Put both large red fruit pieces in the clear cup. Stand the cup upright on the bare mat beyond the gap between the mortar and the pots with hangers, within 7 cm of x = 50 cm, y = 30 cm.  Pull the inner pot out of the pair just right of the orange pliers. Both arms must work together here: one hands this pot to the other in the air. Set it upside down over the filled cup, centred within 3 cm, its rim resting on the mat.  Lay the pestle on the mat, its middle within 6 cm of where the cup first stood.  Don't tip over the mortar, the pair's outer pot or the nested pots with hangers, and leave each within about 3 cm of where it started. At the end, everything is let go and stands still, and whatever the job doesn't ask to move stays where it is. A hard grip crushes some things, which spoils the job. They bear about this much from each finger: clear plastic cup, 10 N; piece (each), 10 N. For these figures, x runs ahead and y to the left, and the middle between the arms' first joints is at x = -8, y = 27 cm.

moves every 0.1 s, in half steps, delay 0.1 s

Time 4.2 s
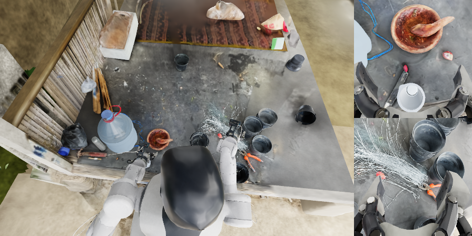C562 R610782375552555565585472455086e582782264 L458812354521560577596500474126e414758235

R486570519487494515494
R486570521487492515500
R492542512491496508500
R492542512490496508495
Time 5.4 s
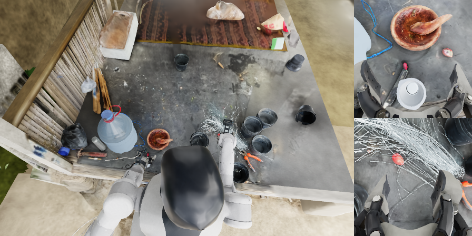C562 R601816386527580553595486472068e576781275 L456815348524553581596500471114e413754229

R493542514491496508500 L485524466504502499492
R486556519488494513500 L484520463512502497492
R490544512490496510500 L485524466504502499494
R493536514491496508492 L485524468502502500491
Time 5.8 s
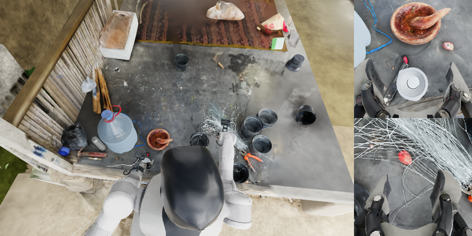C562 R599826389519586548597491477067e576779280 L454819341526548584595500470105e413750224

R489540517491496508492 L486516474508502498492
R489544515490496508495 L485524466506502499495
R494526509495498505500 L491516479
R496518509497498505500 L494512483502502500492
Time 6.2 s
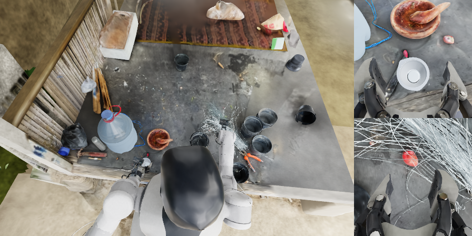C562 R597833391514589543598495480059e577777286 L452822336528544586595500469097e412748222

R493520508495498507500 L495510485504502499492
R493522508495498505500 L492514481502500500495
R495518507 L495510485502500498500
R495514505497498503500 L497508486
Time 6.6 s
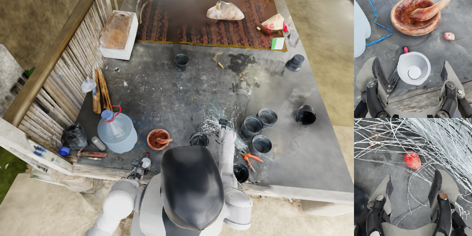C562 R596837393510591541598497481059e577775289 L450823334529541586595500468089e412747222

R493514506 L497508488502502500500
R495512507497498505500 L497508488
R495514505 L497508488502500500500
R497510505 L500506490
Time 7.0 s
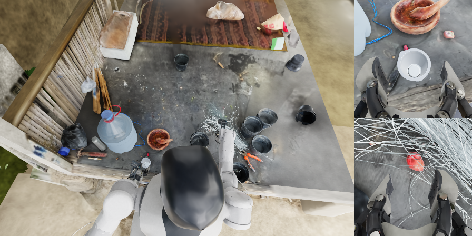C562 R595840394508592539598499483059e577774291 L450824332530539587595501468089e412747221

R498504502 L500506492
L501504496
L501502496
hold
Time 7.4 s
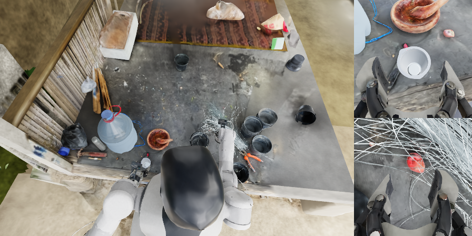C562 R595840394507592539598499483059e577773292 L449825331530539587595501468089e413747221

hold
hold
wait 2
R506526507500500500495 L505522513
R512552516500500500495 L507544525
